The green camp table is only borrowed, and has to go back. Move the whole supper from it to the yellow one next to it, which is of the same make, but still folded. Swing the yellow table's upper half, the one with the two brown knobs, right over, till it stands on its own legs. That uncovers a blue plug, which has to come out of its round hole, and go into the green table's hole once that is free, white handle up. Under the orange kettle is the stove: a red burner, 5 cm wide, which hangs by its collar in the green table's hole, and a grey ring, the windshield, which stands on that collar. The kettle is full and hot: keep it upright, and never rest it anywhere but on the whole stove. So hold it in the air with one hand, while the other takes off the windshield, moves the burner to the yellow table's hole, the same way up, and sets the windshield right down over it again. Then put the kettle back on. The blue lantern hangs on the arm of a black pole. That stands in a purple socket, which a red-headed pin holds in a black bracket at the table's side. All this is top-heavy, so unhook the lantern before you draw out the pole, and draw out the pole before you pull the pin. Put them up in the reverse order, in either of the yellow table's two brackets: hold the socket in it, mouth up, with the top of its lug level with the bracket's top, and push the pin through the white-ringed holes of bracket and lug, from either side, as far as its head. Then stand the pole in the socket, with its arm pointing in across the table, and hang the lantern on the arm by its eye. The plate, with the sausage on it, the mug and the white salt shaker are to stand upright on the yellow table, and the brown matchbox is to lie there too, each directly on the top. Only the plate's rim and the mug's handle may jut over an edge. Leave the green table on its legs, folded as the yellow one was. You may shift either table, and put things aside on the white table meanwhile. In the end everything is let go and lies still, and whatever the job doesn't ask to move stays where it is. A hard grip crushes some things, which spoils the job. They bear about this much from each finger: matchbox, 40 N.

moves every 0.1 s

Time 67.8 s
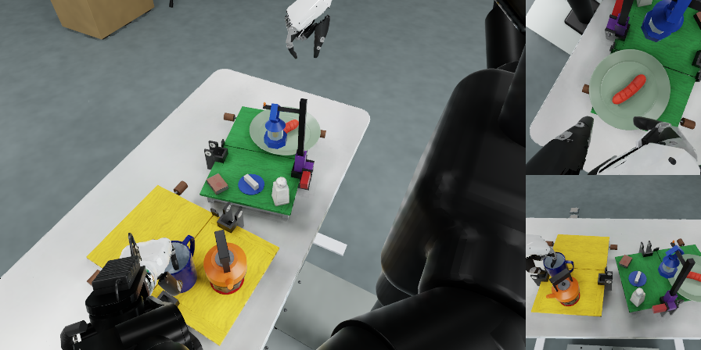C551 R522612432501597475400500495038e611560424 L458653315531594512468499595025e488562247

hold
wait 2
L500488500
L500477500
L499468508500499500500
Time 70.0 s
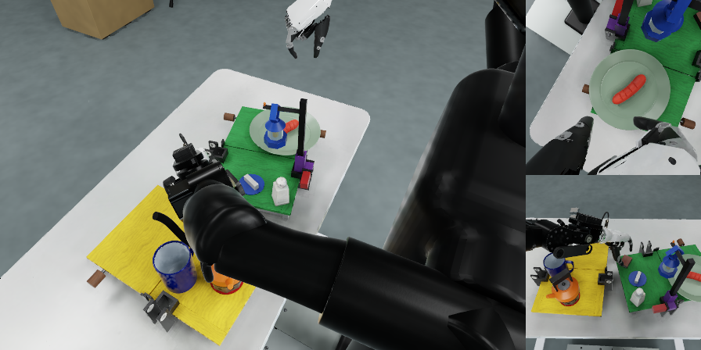C551 R522612432501597475400500495039e611560424 L468663383541587528446499584064e485583296

hold
L499504500
L499508500
L500509499499499500500
L500508499
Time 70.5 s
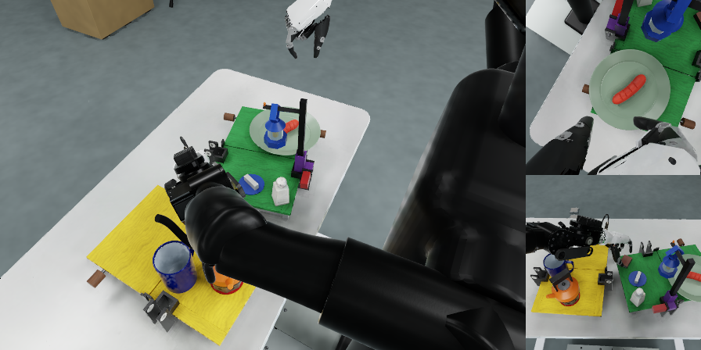C551 R522612432501597475400500495039e611560424 L468666383541587528445499584064e485584297

L500508499
L499508499
L499505499
L499505499
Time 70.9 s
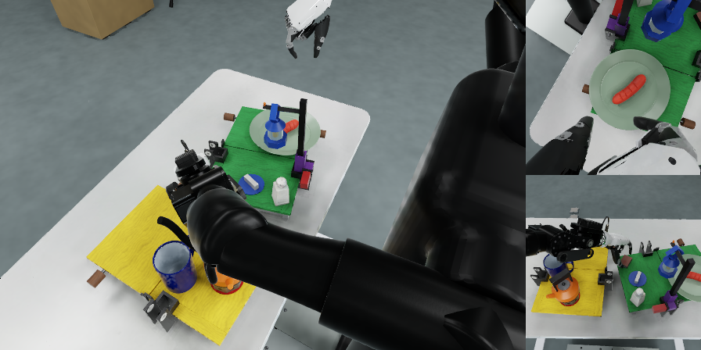C551 R522612432501597475400500495039e611560424 L468668383541587528445500583064e485586297

L500506499
L500507499
L499504499500500500460
L499502499500500500460
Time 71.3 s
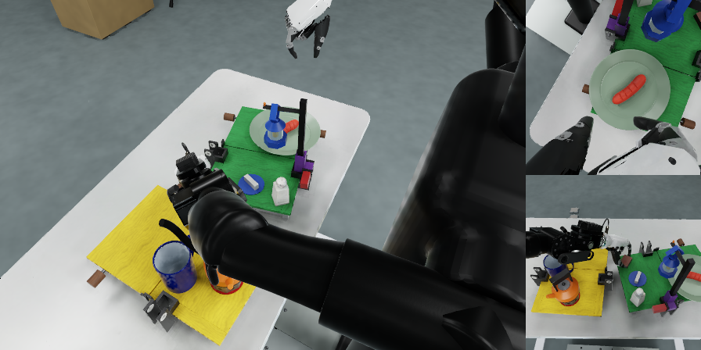C551 R522612432501597475400500495039e611560424 L468670383541587528445500583047e485587298

L499501499500500500460
L499501499500500500460
L499501499500500500460
hold
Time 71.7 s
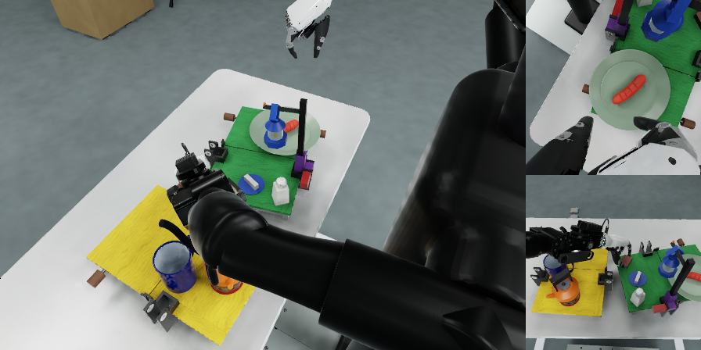C551 R522612432501597475400500495039e611560424 L468670383542587528445499583047e485586297

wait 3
L500489499
L500478499
L495467488500499501490
L492463476501497501490
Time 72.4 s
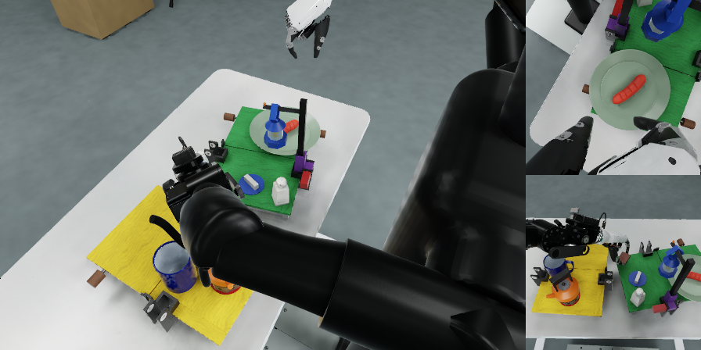C551 R522612432501597475400500495039e611560424 L468662378541587527444500583047e484579292

L487461459501494500490
L484462448501493500490
L483463442501492501490
L485463442501491501490
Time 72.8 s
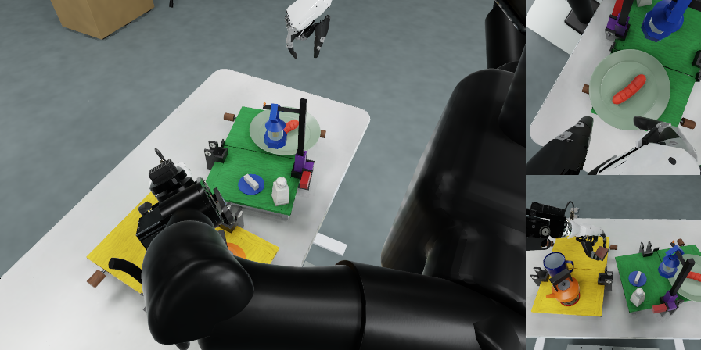C551 R522612432501597475400500495039e611560424 L462648357538587531436501577047e483566271

L488464441501490500490
L490466440501490500490
L494472438502490501490
L498476437502490501490
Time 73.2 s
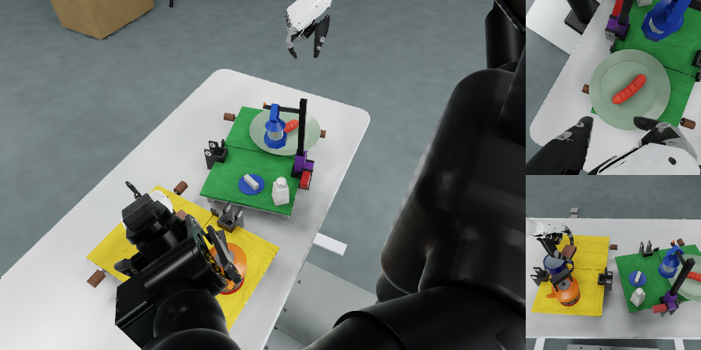C551 R522612432501597475400500495039e611560424 L459638331533587535426501568047e490560246

L505486435501490500490
L508493436502491500490
L515513444502495500490
L519527452502497500490
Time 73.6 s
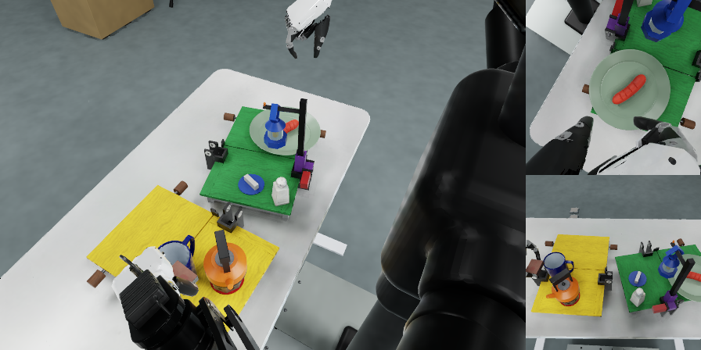C551 R522612432501597475400500495039e611560424 L463640306529588538421500561047e503564225

L521541472502501499490
L517547490502503499490
L515546499499504498490
L512542503498503498490
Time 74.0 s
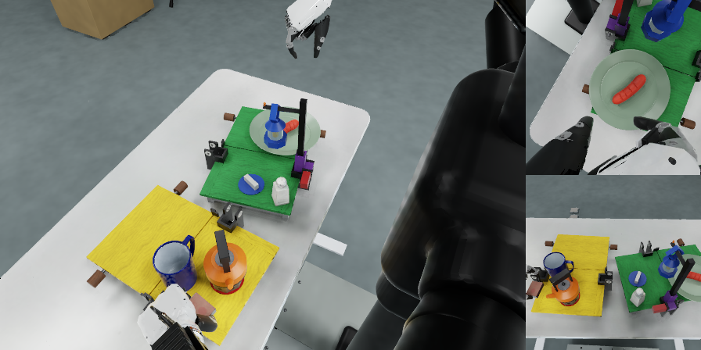C551 R522612432501597475400500495039e611560424 L469657301530587539422498563047e501566227

L509535505
L507531504e480514518
L504522503e488512510
L504515501
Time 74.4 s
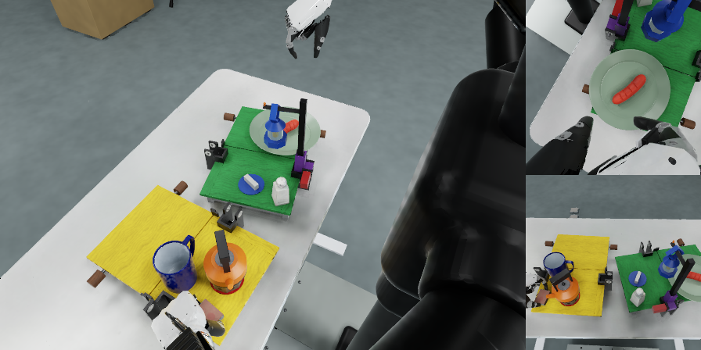C551 R522612432501597475400500495039e611560424 L471668302531587538423500564047e493570234

L501506501500500500522
L500501502501501500522
L499499502501501500517
L499498502501500500506
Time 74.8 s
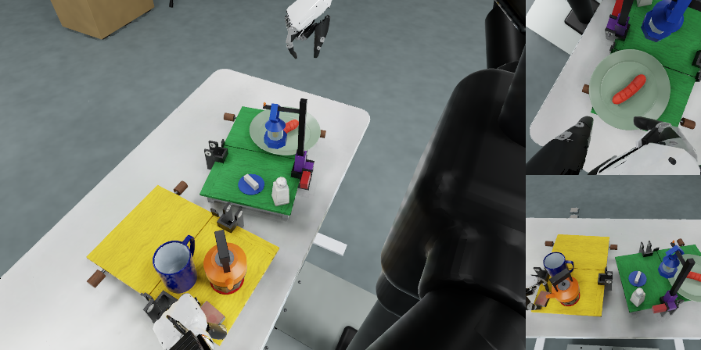C551 R522612432501597475400500495039e611560424 L471670302532587538423500564057e492571234

L500498503
L500498503
L500499502
L500488501
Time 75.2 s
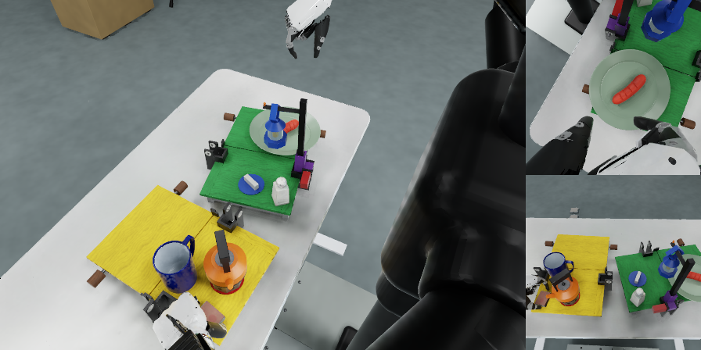C551 R522612432501597475400500495039e611560424 L471669303532587538423500564058e493570233

L500477501
L497464501
L497457502
L499446508503503501505
